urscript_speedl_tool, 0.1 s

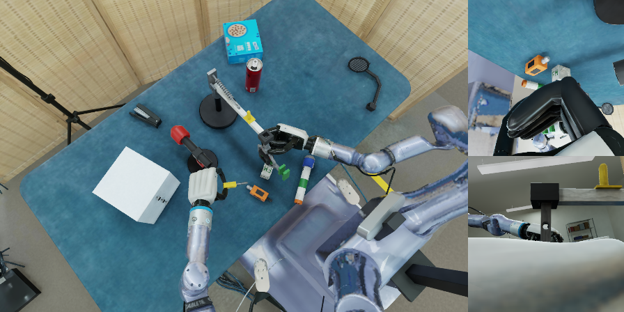R 99 757 259, -77 -46 -44, -58 21 79, 19, tips -21 95 109, -42 110 137, -31 76 72, -48 78 65, -63 79 55. L -25 790 150, 70 70 13, -19 0 98, 15, tips 8 96 109, 30 110 137, 29 79 84, 44 75 72, 59 76 62. Camera 920, 0 96 30, 100 0 0

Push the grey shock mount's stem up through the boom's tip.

speedl(in_tool([0.007, -0.002, 0.006, 0.00, 0.00, 0.00]), a=5) # right
rq_move(255) # right
set_thumb([0.000, 0.000, 0.000]) # right
set_index([0.000, 0.000, 0.000]) # right
set_middle([0.000, 0.000, 0.000]) # right
set_ring([0.000, 0.000, 0.000]) # right
set_little([0.000, 0.000, 0.000]) # right
speedl(in_tool([0.000, 0.000, 0.000, 0.00, 0.00, 0.00]), a=5) # left
rq_move(255) # left
set_thumb([0.000, 0.000, 0.000]) # left
set_index([0.000, 0.000, 0.000]) # left
set_middle([0.000, 0.000, 0.000]) # left
set_ring([0.000, 0.000, 0.000]) # left
set_little([0.000, 0.000, 0.000]) # left
